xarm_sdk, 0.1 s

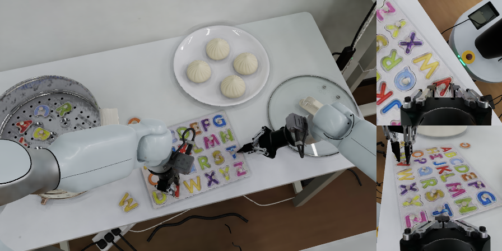R 462 -220 14, 18 69 -70, 97 -24 1, 0. L 402 -5 20, -13 -11 -99, -82 57 4, 25. Camera 118 33 1071, 40 -11 -91, -26 -96 0
right.set_servo_cartesian([462.1, -220.4, 14.2, 179.6, -45.8, 76.4])
right.set_gripper_position(0)
left.set_servo_cartesian([402.4, -5.4, 19.7, 177.4, -9.4, -124.2])
left.set_gripper_position(253)

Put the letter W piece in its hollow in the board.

right.set_servo_cartesian([460.3, -221.3, 11.2, 179.8, -45.4, 76.1])
left.set_servo_cartesian([401.6, -5.6, 26.9, 177.3, -9.6, -124.3])
left.set_gripper_position(255)
